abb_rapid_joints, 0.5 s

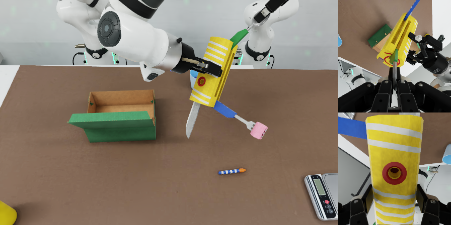R joints 15 21 14 -74 45 97 59, 514 80 355, -32 69 -65, -65 -66 -38, 68. L joints 19 -27 -19 -106 -50 91 -56, 448 199 487, 16 -65 -74, 79 -37 50, 6. Camera 1064 -33 896, -59 -1 -81, -1 100 0
T_ROB_R: MoveAbsJ [14.9,21.5,14.1,-73.9,45.0,96.9,59.2], vmax, fine, tool0;
T_ROB_R: g_MoveTo 68.4;
T_ROB_L: MoveAbsJ [18.6,-27.1,-19.5,-106.5,-49.7,90.7,-55.7], vmax, fine, tool0;
T_ROB_L: g_MoveTo 6.1;

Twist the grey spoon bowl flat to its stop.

T_ROB_R: MoveAbsJ [15.1,21.4,14.2,-74.1,45.2,97.2,59.4], vmax, fine, tool0;
T_ROB_R: g_MoveTo 28.0;
T_ROB_L: MoveAbsJ [13.3,-25.3,-16.5,-105.4,-46.8,92.4,-15.7], vmax, fine, tool0;
T_ROB_L: g_MoveTo 0.4;
